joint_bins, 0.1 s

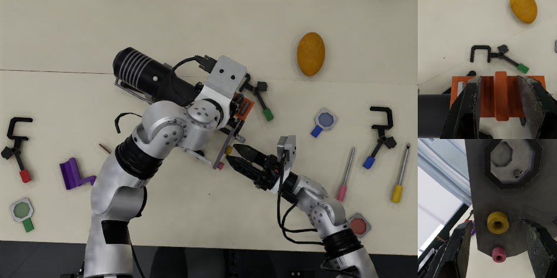R joints -23 -38 26 5 79 21 35, 304 -35 106, 48 87 1, 63 -34 -70, 42. L joints -90 23 -31 27 -95 74 45, 397 -19 200, 61 -34 -71, -49 -87 0, 31. Camera 144 13 840, 25 1 -97, 3 -100 0

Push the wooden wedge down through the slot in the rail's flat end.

131 123 125 123 132 130 128 132 126 129 132 127 119 132 138 101
